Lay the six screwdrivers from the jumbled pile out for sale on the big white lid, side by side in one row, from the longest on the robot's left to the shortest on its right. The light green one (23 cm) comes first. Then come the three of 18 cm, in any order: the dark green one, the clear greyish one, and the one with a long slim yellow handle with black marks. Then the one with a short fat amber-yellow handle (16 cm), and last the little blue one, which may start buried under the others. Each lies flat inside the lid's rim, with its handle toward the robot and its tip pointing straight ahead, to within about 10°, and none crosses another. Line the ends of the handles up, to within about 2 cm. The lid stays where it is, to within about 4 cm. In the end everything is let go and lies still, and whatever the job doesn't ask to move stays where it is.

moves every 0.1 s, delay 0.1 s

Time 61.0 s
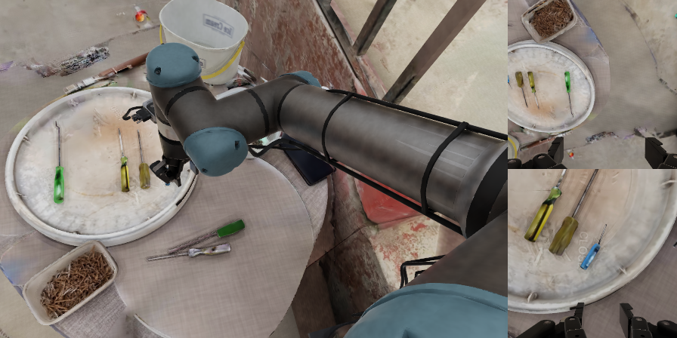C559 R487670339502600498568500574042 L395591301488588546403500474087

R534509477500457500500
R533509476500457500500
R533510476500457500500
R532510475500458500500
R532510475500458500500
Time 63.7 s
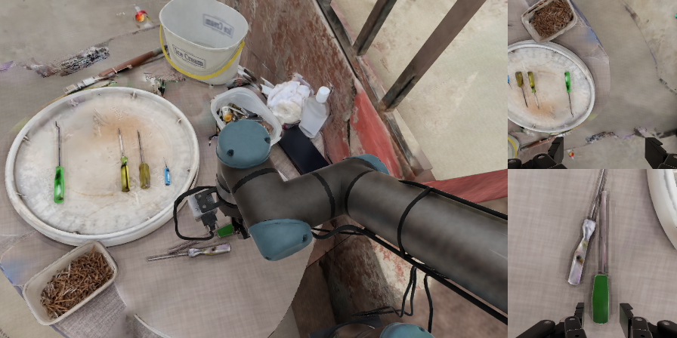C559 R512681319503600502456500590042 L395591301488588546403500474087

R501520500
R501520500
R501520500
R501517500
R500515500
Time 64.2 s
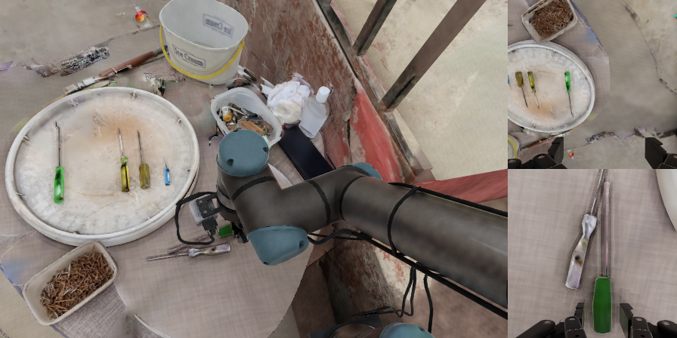C559 R513686319503600502456500590042 L395591301488588546403500474087

R500512501
R500509501
R500506500499500500460
R500504500499500500460
R500502500499500500460
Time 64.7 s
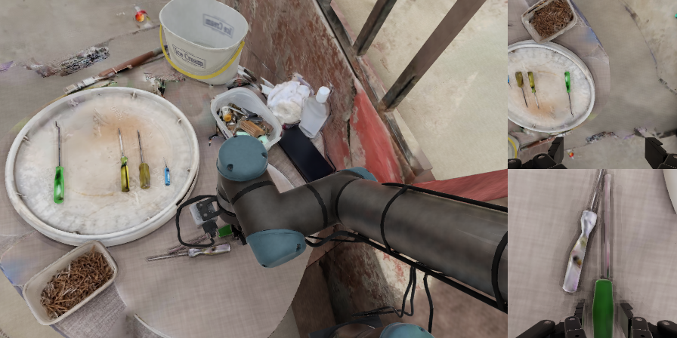C559 R513689319503600501456500590042 L395591301488588546403500474087

hold
R500501500500500499471
R500500500500500499478
R500500500500500499477
R500500500500500500477
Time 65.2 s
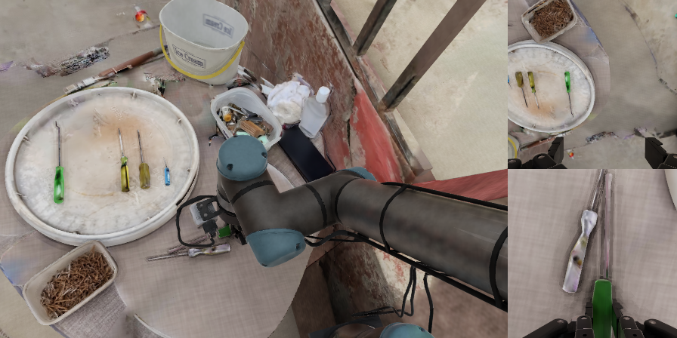C559 R513690319503600501456500590023 L395591301488588546403500474087

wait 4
R500495500
R500490500
R500478500
R499466501
R499455501500508500490
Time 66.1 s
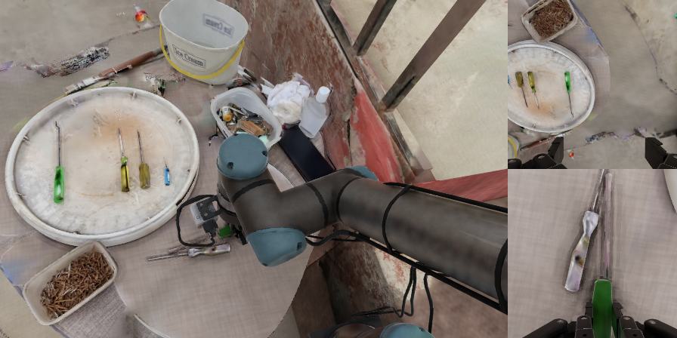C559 R513687319503600501456501590023 L395591301488588546403500474087

R499447501500516500490
R500457501500516500490
R500469501500512500490
R500481501500508500490
R500490501500504500490
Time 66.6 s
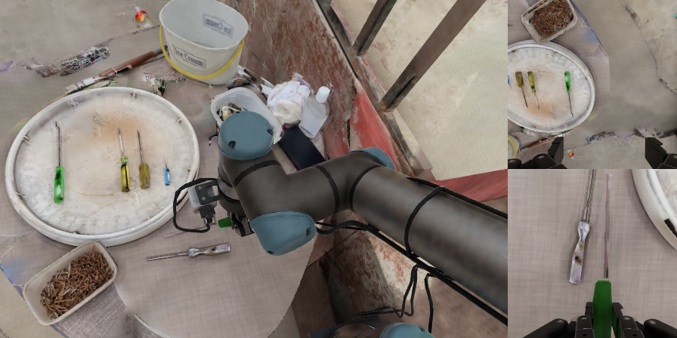C559 R513675319503600500467501594023 L395591301488588546403500474087

R499494501
R499497501
R499498501
hold
hold
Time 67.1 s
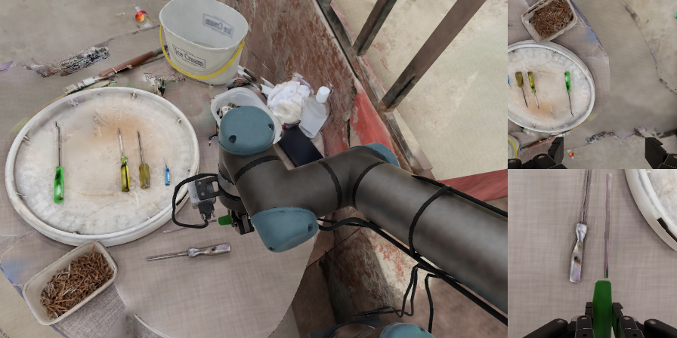C559 R513673319503600500469501595023 L395591301488588546403500474087

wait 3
R499500500
R497499502500502500490
R493498505500505500490
R488496509501508500490
R483495512500512500490
R477493516500515500490
R471492519500518500490
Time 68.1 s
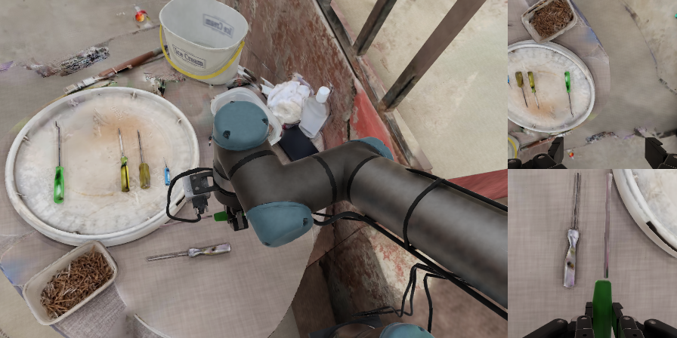C559 R509672322503600500476500597023 L395591301488588546403500474087

R465492522500521500490
R460491524500524501490
R455492525500527501490
R450492526500529501490
R445493526500531500490
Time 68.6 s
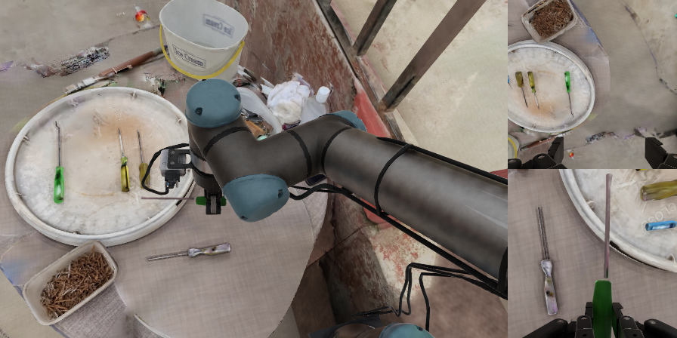C559 R498670329502600500499500600023 L395591301488588546403500474087

R441494526500533500490
R437496525500534500490
R434497523500535500490
R432499521500536500490
R430501518500536500490
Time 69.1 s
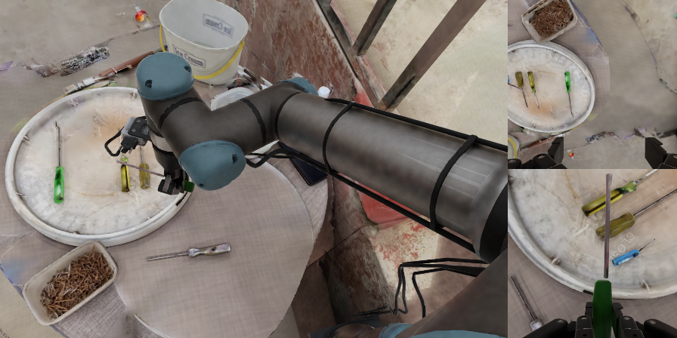C559 R479668336502600499534500594023 L395591301488588546403500474087

R429504516500536500490
R428506513499536500490
R428508510499535500490
R429509507499535500490
R431510504499534500490
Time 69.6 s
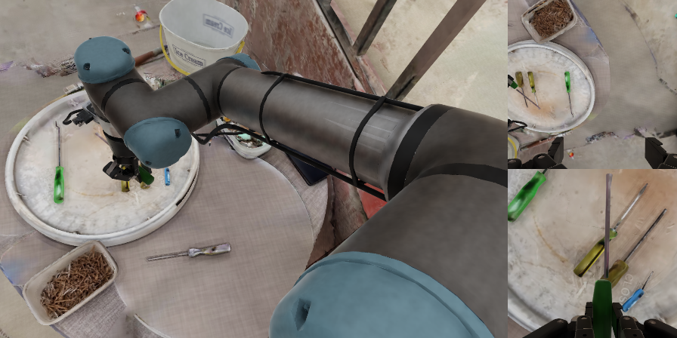C559 R458669340502600498566500575023 L395591301488588546403500474087

R434511501499532500490
R438512499499530500490
R442513497499528500490
R447513496499526499490
R452512495499524499490
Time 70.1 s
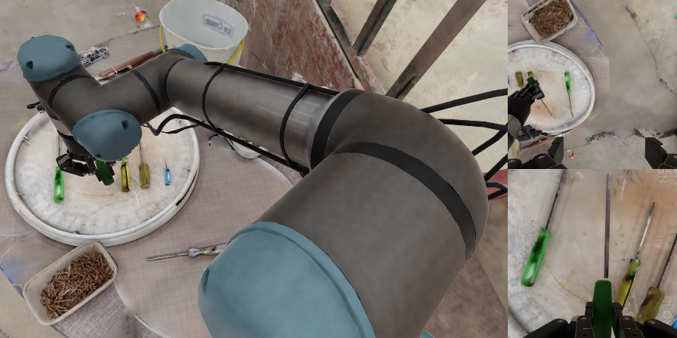C559 R438673340501600497586501551023 L395591301488588546403500474087

R458511494500521499490
R465510494500517499490
R473508495500514499490
R481506496500510500490
R488504498500506500490
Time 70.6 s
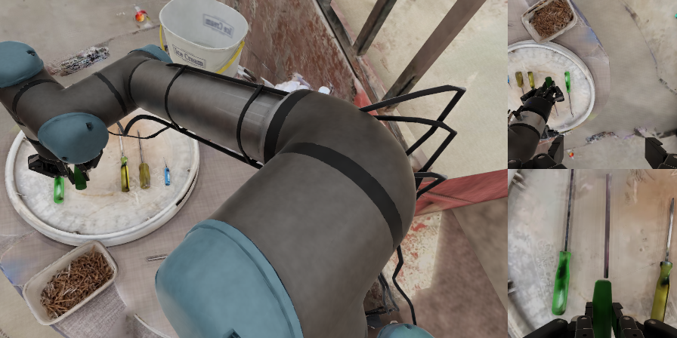C559 R427675338501600497594500534023 L395591301488588546403500474087

R494503499500504500490
R497502500
R499501500
hold
hold
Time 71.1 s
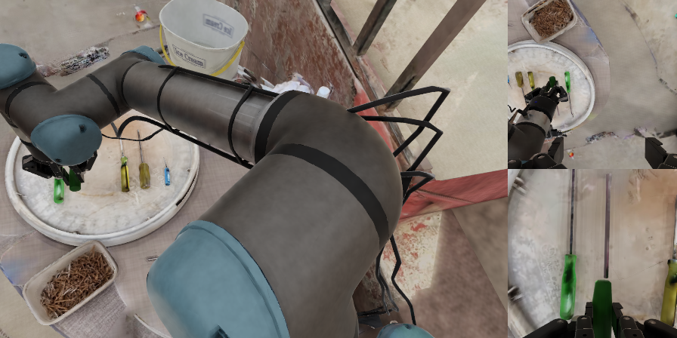C559 R426676338501600497595500531023 L395591301488588546403500474087

hold
R500506500
R500512500
R500515500
R501520499
